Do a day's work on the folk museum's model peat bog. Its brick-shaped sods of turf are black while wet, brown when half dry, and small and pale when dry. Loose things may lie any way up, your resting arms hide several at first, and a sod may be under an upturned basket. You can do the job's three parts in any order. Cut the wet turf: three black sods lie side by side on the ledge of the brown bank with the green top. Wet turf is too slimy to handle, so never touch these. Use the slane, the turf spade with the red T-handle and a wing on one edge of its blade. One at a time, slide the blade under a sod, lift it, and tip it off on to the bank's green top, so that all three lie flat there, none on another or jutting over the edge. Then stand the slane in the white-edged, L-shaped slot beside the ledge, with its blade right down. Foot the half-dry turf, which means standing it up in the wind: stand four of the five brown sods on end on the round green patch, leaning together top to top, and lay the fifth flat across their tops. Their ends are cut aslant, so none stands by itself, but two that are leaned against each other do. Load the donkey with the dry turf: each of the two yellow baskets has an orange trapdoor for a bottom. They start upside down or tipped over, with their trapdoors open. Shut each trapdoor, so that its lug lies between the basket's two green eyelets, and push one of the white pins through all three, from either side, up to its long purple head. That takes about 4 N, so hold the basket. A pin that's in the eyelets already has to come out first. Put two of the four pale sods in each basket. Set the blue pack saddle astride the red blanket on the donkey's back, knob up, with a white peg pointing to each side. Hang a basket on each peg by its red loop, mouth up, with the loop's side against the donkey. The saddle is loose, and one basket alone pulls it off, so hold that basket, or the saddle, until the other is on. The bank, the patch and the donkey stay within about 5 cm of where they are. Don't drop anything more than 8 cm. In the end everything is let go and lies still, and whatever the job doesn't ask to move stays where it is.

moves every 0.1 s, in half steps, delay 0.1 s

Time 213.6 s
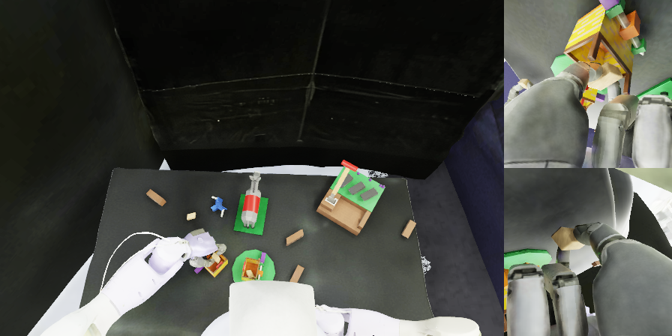C562 R520814281451586484537504407014e627738256 L472804325521597491558495581020e397734253

hold
hold
hold
hold
L500488500
L500476500
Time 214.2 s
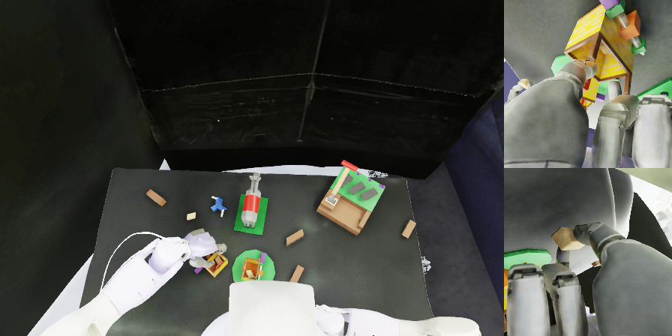C562 R520814281451586484537504407014e627738256 L472803325521597491558495581026e396734253

L499472502
L497472501
L498472499
L500472500
L500472500
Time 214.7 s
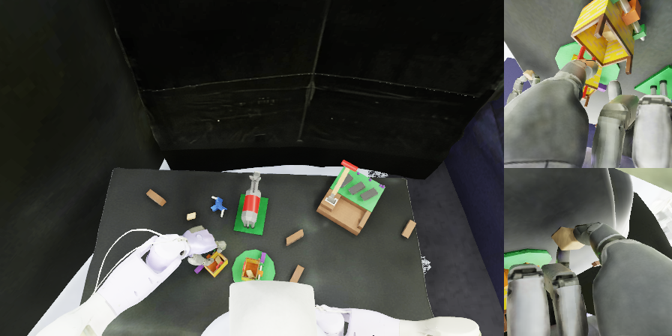C562 R520814281451586484537504407014e627738256 L472796325521597491558494581026e395731253

L498472499
L498486499
hold
hold
hold
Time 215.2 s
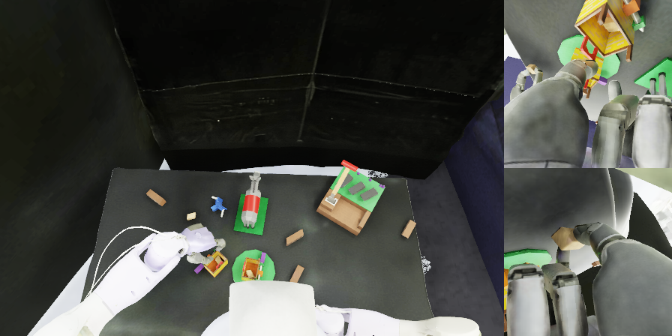C562 R520814281451586484537504407014e627738256 L472792326521597492558494581026e395731252

L499500515502494501500e503506504
L496500558507480499500e514526512
L489500608515460496500e529550519
L475506637514444494500e541570520
L451518641509430491500e554582518
L427536622503422490500e561586508
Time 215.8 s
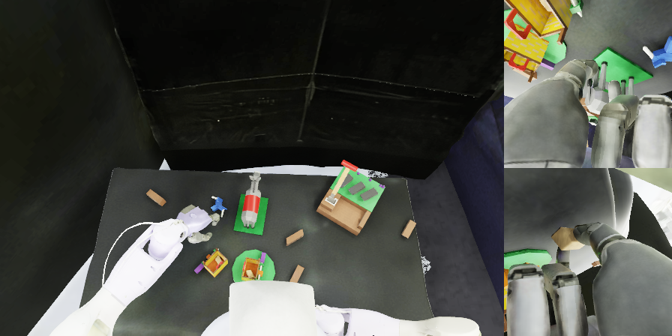C562 R520814281451586484537504407014e627738256 L467792351524597509526485595026e401741255

L408562587494420490500e565582499
L408580546485428490500e562572492
L424580514484444492500e552554490
L455556500488466497500e533532492
L484524497494488499500e513512497
